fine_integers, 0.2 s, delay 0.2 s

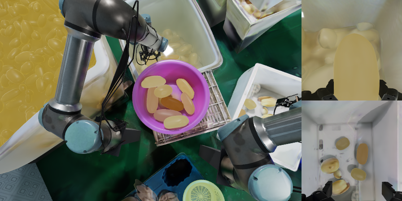R 360 -598 453, -1 0 -100, 26 97 0, 88. L 542 239 381, -42 -12 -90, -48 87 11, 79. Camera 81 12 1414, 17 16 -97, 22 -97 -12
36018,-59829,45270,-4134,-31089,-30,8760,54154,23866,38099,7006,-25918,83,7875

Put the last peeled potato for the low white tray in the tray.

36019,-59830,45292,-4128,-31089,-36,8760,54199,23756,33275,6991,-25916,82,3872
